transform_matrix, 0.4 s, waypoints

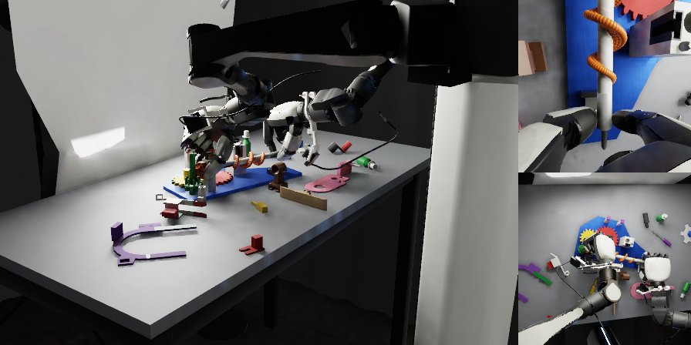R 428 -84 61, 29 15 -95, 95 -16 26, 13, tips -14 -90 78, -13 -52 83, -23 -74 14, -41 -74 7, -58 -73 -5. L 468 140 63, 2 30 -95, 98 -17 -4, 36, tips 12 -102 79, 13 -41 79, 18 -72 14, 35 -73 4, 53 -71 -3. Camera -527 1046 492, 64 -71 -31, -74 -67 0
right matrix: 0.114 0.951 0.288 0.428 0.976 -0.161 0.147 -0.084 0.186 0.265 -0.946 0.061; gripper: 0.013; thumb: -0.014 -0.090 0.078; index: -0.013 -0.052 0.083; middle: -0.023 -0.074 0.014; ring: -0.041 -0.074 0.007; little: -0.058 -0.073 -0.005
left matrix: 0.176 0.984 0.017 0.468 0.938 -0.173 0.300 0.140 0.298 -0.037 -0.954 0.063; gripper: 0.036; thumb: 0.012 -0.102 0.079; index: 0.013 -0.041 0.079; middle: 0.018 -0.072 0.014; ring: 0.035 -0.073 0.004; little: 0.053 -0.071 -0.003

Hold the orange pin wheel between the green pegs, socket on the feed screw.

right matrix: 0.105 0.952 0.289 0.428 0.974 -0.157 0.161 -0.077 0.199 0.264 -0.944 0.062; gripper: 0.000; thumb: -0.014 -0.091 0.078
left gripper: 0.000; thumb: 0.012 -0.103 0.079
